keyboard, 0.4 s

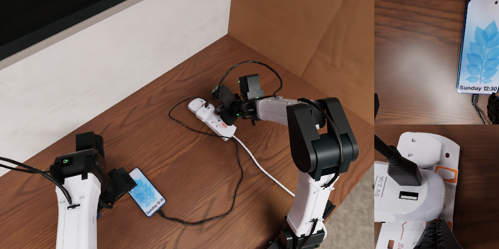R 105 741 497, -54 74 41, 61 1 79, 0. L -208 669 158, 0 100 -2, 74 1 67, 89. Camera 784, -1 86 51, 100 1 0

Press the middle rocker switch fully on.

R> f6 s4
